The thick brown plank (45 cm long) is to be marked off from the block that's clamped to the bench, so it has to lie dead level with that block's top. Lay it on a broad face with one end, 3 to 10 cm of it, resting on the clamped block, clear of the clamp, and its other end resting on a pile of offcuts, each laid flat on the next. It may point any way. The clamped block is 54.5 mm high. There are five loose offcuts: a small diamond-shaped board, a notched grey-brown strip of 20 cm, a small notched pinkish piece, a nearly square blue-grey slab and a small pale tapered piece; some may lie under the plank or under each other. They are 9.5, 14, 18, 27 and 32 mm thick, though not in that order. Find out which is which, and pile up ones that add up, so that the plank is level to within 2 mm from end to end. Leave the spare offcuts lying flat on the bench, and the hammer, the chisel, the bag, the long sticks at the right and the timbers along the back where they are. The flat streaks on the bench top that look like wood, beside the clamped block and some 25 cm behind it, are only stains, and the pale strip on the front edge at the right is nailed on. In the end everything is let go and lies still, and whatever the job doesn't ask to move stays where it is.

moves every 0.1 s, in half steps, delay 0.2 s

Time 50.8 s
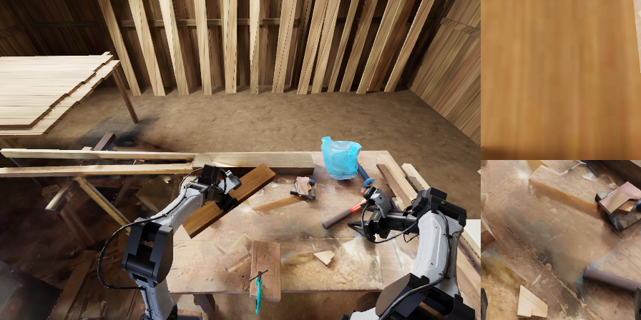C545 R594659342446565553570499572095 L488690383548577541560505420085

L603492512500468500490
L603482516503466500490
L601480516504466499490
L601482516503464500490
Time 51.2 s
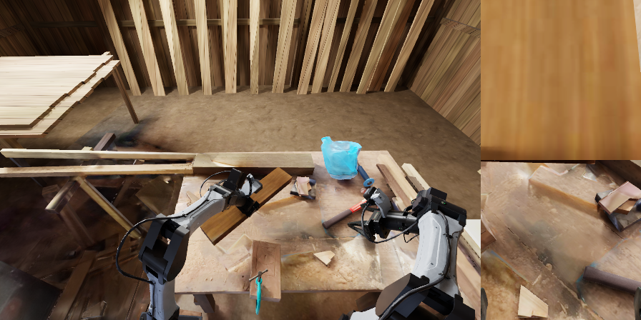C545 R594659342446565553570500571095 L509693379546580539565501424085

L595484515503464500490
L593484516504464502490
L585486517506464501490
L577486521508466501490
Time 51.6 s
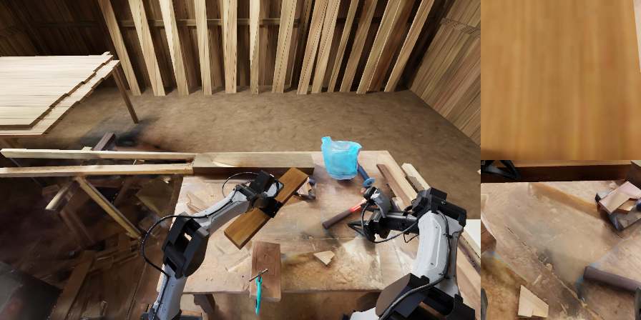C545 R594659342446565553570500571095 L532693376543581540571498430085

L561492522510468503490
L549498523510470503490
L531506525511472505490
L517512527511474505490
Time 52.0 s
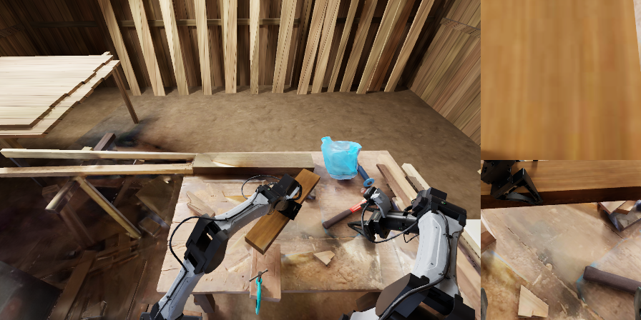C545 R594659342446565553570500571095 L548694374540582541576495435085

L500512527512478506490
L488508528514480505490
L484494529515482504490
L483486527515484504490
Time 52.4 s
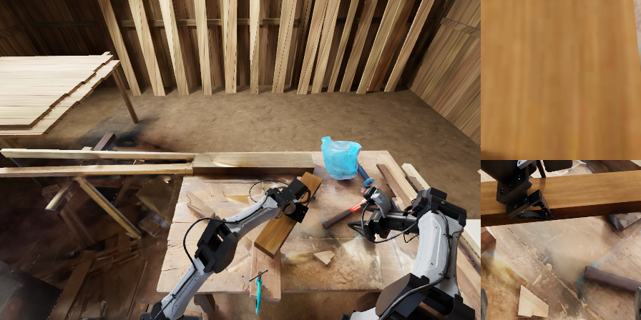C545 R594659342446565553570500571095 L554700374537584540579494439085

L479492523513486508490
L477492522511486509490
L478492521511486509490
L478492521511486509490
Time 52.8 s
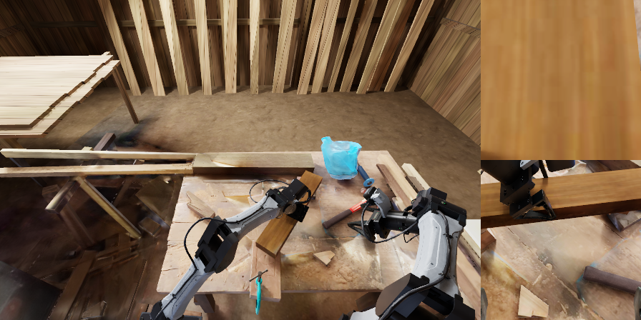C545 R594659342446565553570500571095 L555700375538582542580494440085

L479492523513486508490
L479490523513486508490
L479490523513486508490
L478492524514484509490
L474492526515484511490
L474496529518480511490
L472500530518480511490
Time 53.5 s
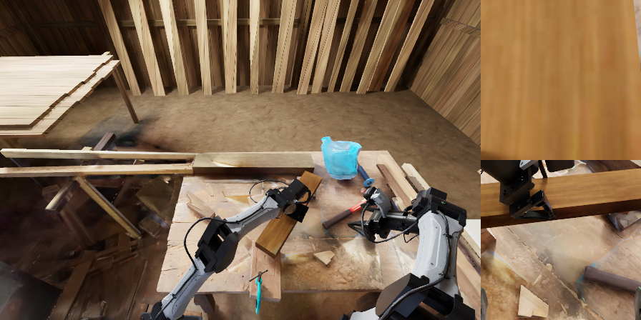C545 R594659342446565553570500571095 L554700375537583542580494440085

L471504528519478513490
L470508527518478514490
L469516522516480515490
L471520521513482515490
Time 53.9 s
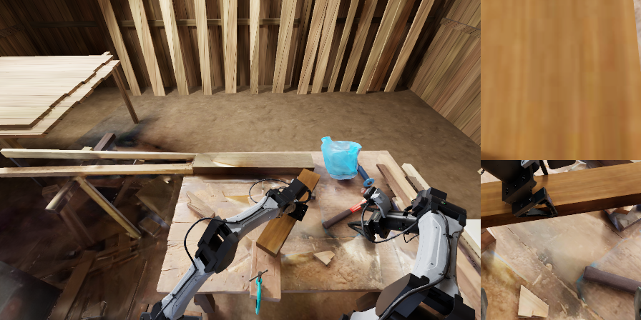C545 R594659342446565553570500571095 L554699376535581546582497442085

L471524521512484513490
L473526520512484513490
L471528518512484513490
L473528517512484513490
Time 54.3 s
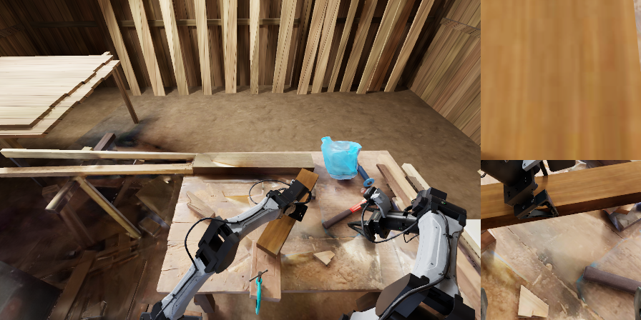C545 R594659342446565553570500571095 L553701377534581548583499444085

L473528517511484512490
L473526517511486512490
L473526517511486512490
L473526517511486512490
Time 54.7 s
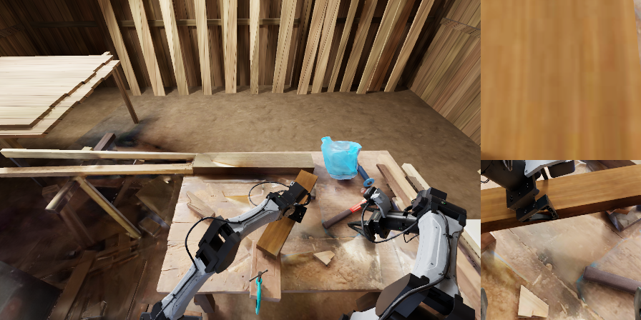C545 R594659342446565553570500571095 L553704377533581548583499444085

L474526519511486512490
L473528517511486512490
L473530517511486512490
L472530516511486512490
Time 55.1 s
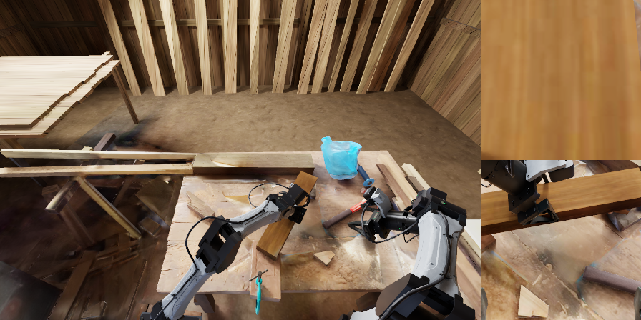C545 R594659342446565553570500571095 L553706377533581548583499444085

L472532516511486512490
L472534516509486513490
L469540512508486514490
L469544512508486514490
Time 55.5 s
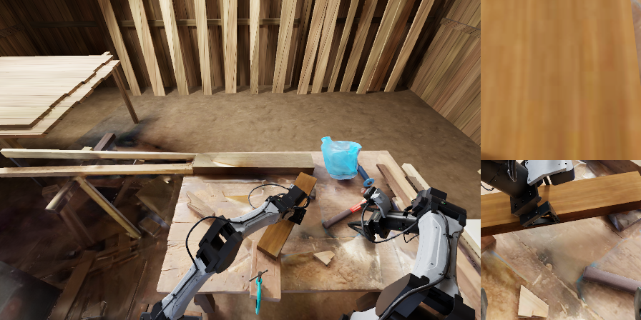C545 R594659342446565553570500571095 L554708378534580549583499444085

L469550512508486514490
L468556511506486515490
L500500500500500500490
L500500500
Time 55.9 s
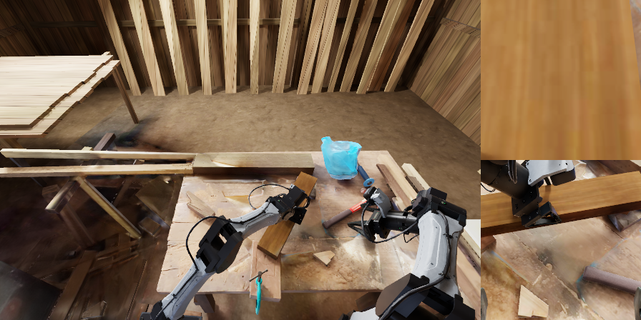C545 R594659342446565553570500571095 L554708378534579551583499445085

hold
L497502502
L495502506504496502490
L493502508505496504490
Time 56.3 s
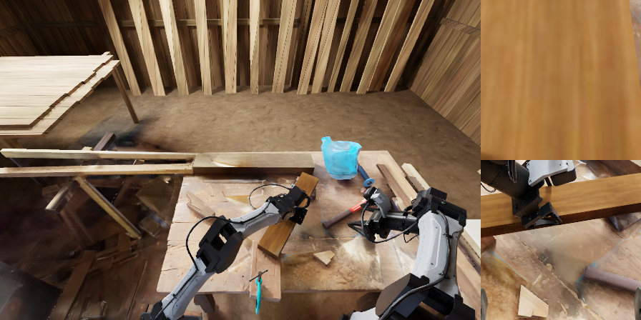C545 R594659342446565553570500571095 L555708378537579550583497444085

L490504507505496504490
L490504507504494505490
L489504508504494505490
L487504509506494505490
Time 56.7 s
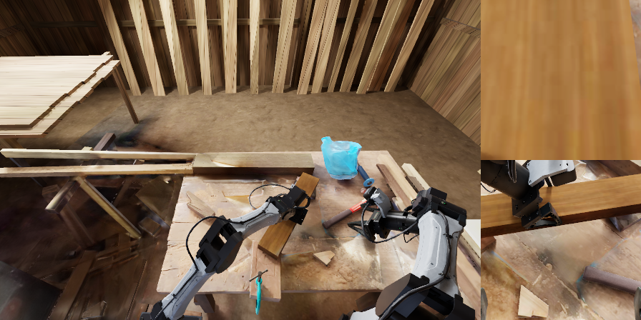C545 R594659342446565553570500571095 L556707377537579549582496443085

L489504508506494505490
L489504508505494506515
L487504509505494506515
L487502509506494505513
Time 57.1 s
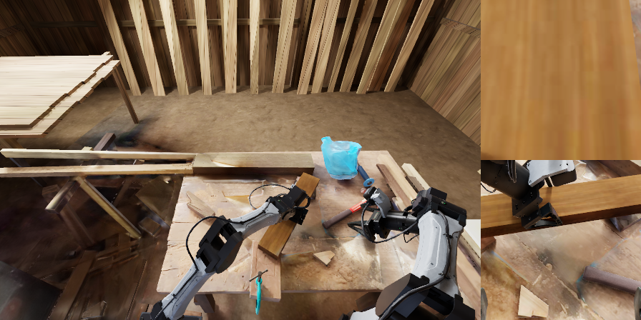C545 R594659342446565553570500571095 L556707377538579549582496443085

L477524502501492512500
L470520500499492516500
L469508498499492516500
L470482500499492516500
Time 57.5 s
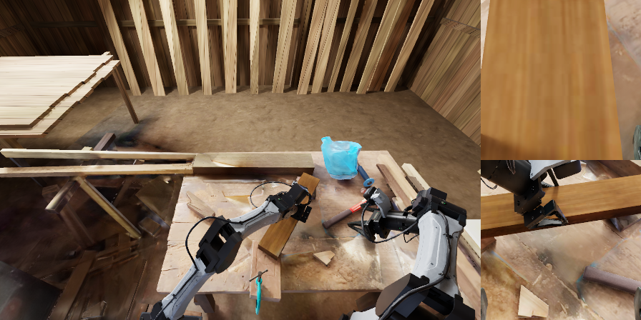C545 R594659342446565553570500571095 L558703379542575551581494442097

L470462497499492516500
L472446498502492513500
L472444498502492513500
L457450485501494514500
